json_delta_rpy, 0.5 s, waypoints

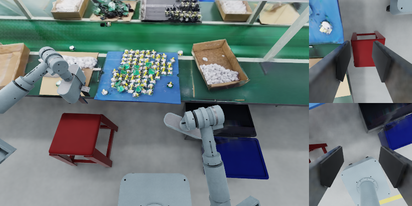R 442 -127 144, 24 -10 -96, -41 -91 -1, 62. L 609 366 144, 1 0 -100, -99 10 -1, 37. Base. Head 0 62. Camera 220 -1 815, 47 0 -88, 0 -100 0

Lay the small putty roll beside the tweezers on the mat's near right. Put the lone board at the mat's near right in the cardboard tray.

{"right": {"position": {"x": 0.1, "y": 0.0, "z": 0.3}, "rotation": {"roll": 0.1, "pitch": -0.1, "yaw": 0.0}, "grip": 0.69}, "left": {"position": {"x": 0.1, "y": 0.0, "z": 0.0}, "grip": 0.41}, "base": {"forward": 25.4, "left": -0.5, "turn_left": 0.2}}
